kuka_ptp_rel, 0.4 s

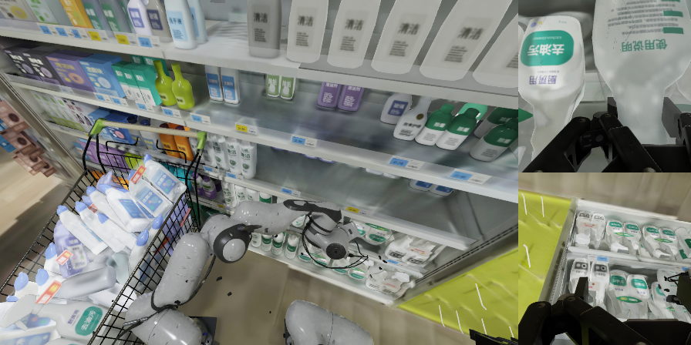R joints -22 -69 -47 -125 -28 87 -50, -16 -630 454, 40 -7 -91, 16 99 0, 89. L joints -26 52 -44 -87 108 134 -102, 482 -438 161, 72 -34 -60, 43 90 1, 48. Camera -88 -55 1134, 68 3 -73, 3 -100 -1

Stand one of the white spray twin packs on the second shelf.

R: GRIP(88.6)
L: PTP_REL {A1 -0.02, A2 0.14, A3 -0.24, A4 0.18, A5 0.05, A6 -0.47, A7 0.04}
L: GRIP(68.2)
